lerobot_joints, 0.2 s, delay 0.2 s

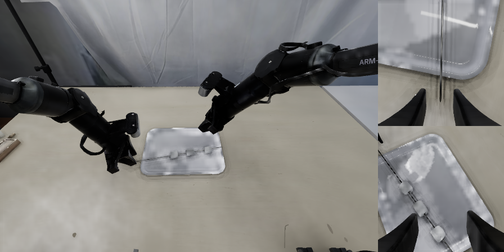R joints 22 102 -64 45 39 -74, 341 -56 129, 24 54 -80, 91 -42 -1, 51. L joints -10 101 -48 -33 40 93, 281 170 38, 5 -34 -94, -98 -20 2, 25. Camera -15 -4 459, 71 0 -70, -1 -100 -1
{"right_j1.pos": 21.6, "right_j2.pos": 102.0, "right_j3.pos": -63.7, "right_j4.pos": 45.0, "right_j5.pos": 39.0, "right_j6.pos": -74.0, "right_grip.pos": 52, "left_j1.pos": -9.9, "left_j2.pos": 101.3, "left_j3.pos": -48.1, "left_j4.pos": -33.2, "left_j5.pos": 40.3, "left_j6.pos": 93.2, "left_grip.pos": 26}

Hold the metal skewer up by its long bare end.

{"right_j1.pos": 21.6, "right_j2.pos": 102.0, "right_j3.pos": -63.7, "right_j4.pos": 45.0, "right_j5.pos": 39.0, "right_j6.pos": -74.0, "right_grip.pos": 51, "left_j1.pos": -10.8, "left_j2.pos": 104.4, "left_j3.pos": -45.8, "left_j4.pos": -36.9, "left_j5.pos": 34.8, "left_j6.pos": 97.2, "left_grip.pos": 15}
